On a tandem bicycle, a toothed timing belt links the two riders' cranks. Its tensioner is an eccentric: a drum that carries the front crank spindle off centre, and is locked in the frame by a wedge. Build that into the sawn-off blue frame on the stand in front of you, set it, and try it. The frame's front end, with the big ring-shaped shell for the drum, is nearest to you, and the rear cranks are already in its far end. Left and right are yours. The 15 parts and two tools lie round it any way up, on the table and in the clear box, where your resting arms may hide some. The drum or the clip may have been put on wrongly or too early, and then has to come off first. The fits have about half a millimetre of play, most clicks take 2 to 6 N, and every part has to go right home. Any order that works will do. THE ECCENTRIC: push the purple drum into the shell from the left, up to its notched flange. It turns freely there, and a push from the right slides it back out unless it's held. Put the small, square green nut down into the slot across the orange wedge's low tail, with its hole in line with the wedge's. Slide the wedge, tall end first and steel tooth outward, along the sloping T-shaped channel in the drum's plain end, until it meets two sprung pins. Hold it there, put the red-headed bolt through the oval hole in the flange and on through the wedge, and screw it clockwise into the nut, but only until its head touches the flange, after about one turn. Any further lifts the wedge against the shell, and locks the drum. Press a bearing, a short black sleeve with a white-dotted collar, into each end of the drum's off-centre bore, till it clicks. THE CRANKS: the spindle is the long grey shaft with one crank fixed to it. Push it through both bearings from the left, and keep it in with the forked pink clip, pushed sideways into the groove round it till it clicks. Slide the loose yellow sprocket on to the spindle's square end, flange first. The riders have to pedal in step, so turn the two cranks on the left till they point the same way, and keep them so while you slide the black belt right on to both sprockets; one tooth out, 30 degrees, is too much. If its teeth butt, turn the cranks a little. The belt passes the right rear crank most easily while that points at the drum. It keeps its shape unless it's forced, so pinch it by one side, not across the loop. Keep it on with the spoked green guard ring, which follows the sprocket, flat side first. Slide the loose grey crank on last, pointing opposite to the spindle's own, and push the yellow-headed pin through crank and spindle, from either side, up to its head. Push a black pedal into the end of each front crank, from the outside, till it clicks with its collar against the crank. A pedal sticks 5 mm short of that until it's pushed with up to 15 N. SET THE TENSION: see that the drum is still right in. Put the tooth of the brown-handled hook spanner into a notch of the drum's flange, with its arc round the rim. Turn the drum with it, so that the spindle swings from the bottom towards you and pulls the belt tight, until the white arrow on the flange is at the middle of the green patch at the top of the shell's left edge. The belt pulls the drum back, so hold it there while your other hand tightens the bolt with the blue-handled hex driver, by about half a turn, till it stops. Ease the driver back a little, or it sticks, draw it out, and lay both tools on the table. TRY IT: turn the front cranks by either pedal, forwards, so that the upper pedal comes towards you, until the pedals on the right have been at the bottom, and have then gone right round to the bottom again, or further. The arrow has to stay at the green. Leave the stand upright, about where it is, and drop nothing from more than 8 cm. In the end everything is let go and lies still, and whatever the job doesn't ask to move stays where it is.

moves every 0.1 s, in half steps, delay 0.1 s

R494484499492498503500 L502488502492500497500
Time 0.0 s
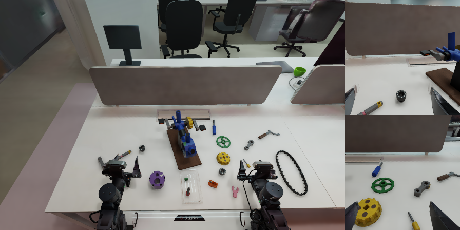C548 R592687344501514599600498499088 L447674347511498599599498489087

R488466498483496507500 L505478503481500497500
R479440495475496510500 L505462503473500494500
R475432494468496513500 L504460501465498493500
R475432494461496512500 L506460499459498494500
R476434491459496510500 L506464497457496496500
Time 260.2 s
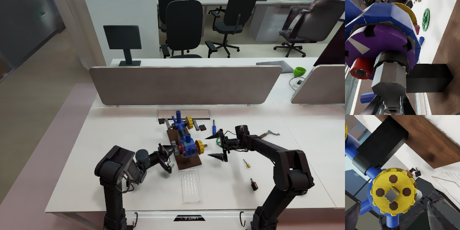C548 R542690365406532511515569429082 L505692367585504553499600495017

L504496497
L506494497
L506494499
L504496497
L506496497
L506496497
L506496497
R526492498502500500460 L506494497
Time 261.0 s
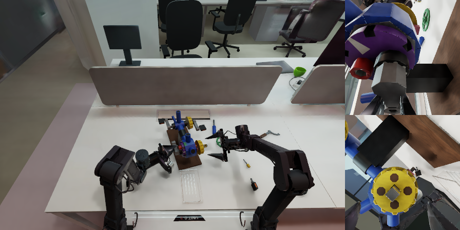C548 R542690365406532511515569429082 L505692367585504553499600495017

R552484496504502497460 L504496497
R572484497511504494460 L506496497
R574486495519506491477 L506496497
R564488497521504491489 L506496497
R566490496524504484500 L504494497
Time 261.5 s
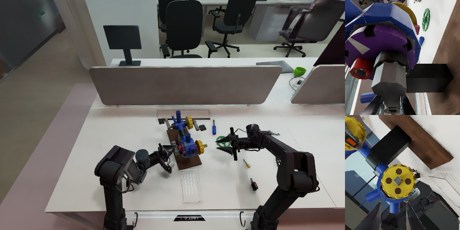C548 R556686366407533517515574434029 L505692367585504553499600495017

R572494495527506480500 L504494499
R556500496522504483500 L506496497
R558506496523504478500 L506496497
R566508492526504474500 L504496497
R552508494519504479500 L506496497
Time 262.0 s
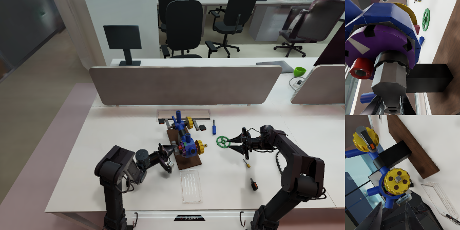C548 R570684366413539528521584450028 L505692367585504553499600495017

R549510491519502477500 L506494497
R559510489522502472500 L504496497
R577512485525504466500 L504496497
R576516481525502464500 L506496497
R571518477523500462500 L506494497
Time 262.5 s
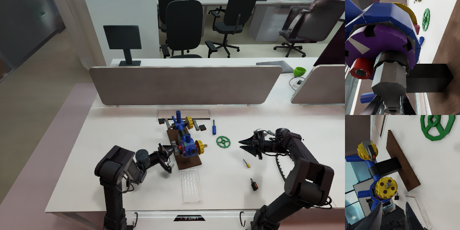C548 R585684364423548541536587466028 L505692367585504553499600495017

R571520477520498461500 L504494497
R571520475518498459500 L506496497
R571522471518498457500 L506496497
R570524469516496457500 L504496497
R572524469514496458500 L506496497
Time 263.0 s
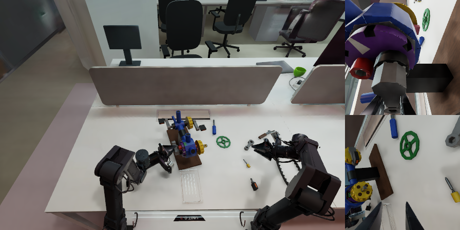C548 R602686359439561551561577481028 L505692367585504553499600495017

R572526467510496456500 L506494497
R572526465509494454500 L506494497
R572528465507494454500 L506496497
R571528463505494453500 L506496497
R571528463501494453500 L504496497
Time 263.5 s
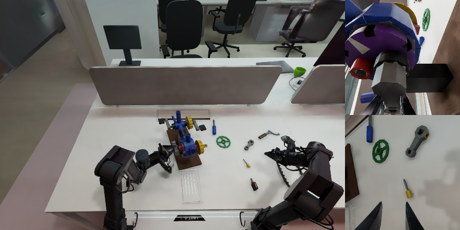C548 R618690352459572556583555490028 L505692367585504553499600495017

R573530461499492454500 L506496497
R549524475498494470500 L506494497
R547524473496496470500 L506496497
R556528468495496464500 L504496497
R549524473494498471500 L506496497
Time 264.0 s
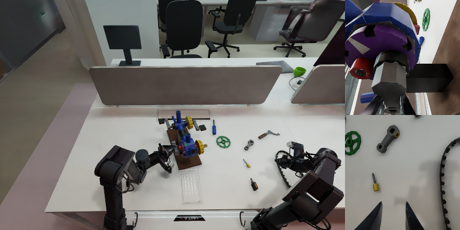C548 R631694346478580556595531494028 L505692367585504553499600495017

R549530477492496471500 L506496497
R555536474491496467500 L506496497
R549532475492498473500 L504494497
R541536488493498479500 L506496497
R532542497493498483500 L506496497
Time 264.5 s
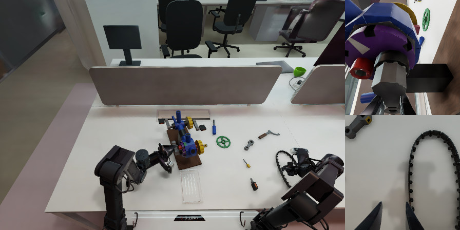C548 R642700341494584553599509496028 L505692367585504553499600495017

R530546498492500485500 L506496497
R524532498494502489500 L504496497
R515526504495502493500 L504496497
R507526505 L506496497
R505526505 L506494497
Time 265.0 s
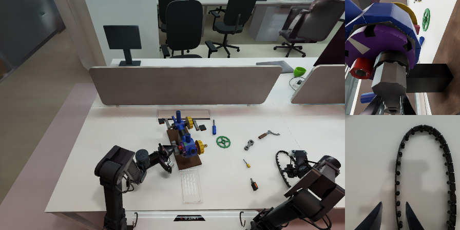C548 R646706341500586552600501498028 L505692367585504553499600495017

R505524503 L504494497
R505522505 L504496497
R505522503 L506496497
R505522503 L506496497
R504518501 L504496497
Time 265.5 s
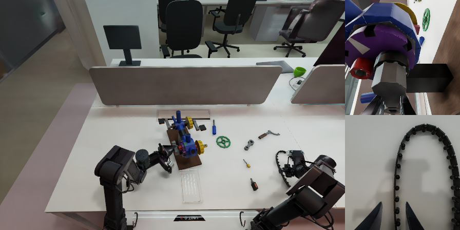C548 R646710343500586551600501498028 L505692367585504553499600495017

R504514499 L504496497
R504510497 L506496497
R503510495 L506496497
R501510496 L506494497
R501508496 L506496497
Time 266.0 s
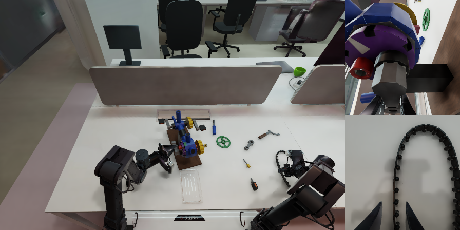C548 R647711344501586551600501498028 L505692367585504553499600495017

R501506496 L506496497
R502504498 L506496497
L506496497
L504496497
L506496497
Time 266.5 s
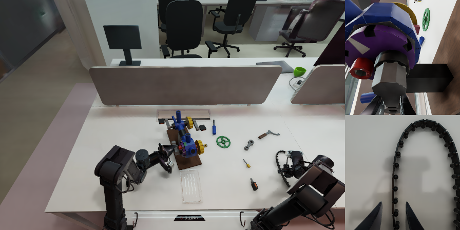C548 R647712343501587550600501496028 L505692367585504553499600495017

L506496497
L506496497
L506496497
R499514508 L504496497
R500526514 L504496497
R501530518 L506496497
R502520514 L506494497
R504514512 L506496497
R503512510 L506496497
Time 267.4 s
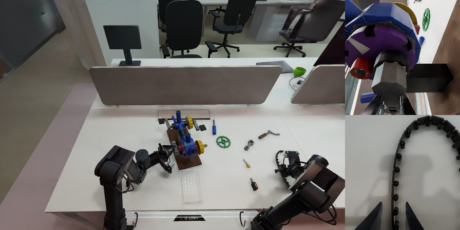C548 R647717346501587550600501497028 L505692367585504553499600495017

R501514510 L504496497
R501514510 L506496497
R501512510 L506494497
R501512510 L504496497
R501508506 L506496497
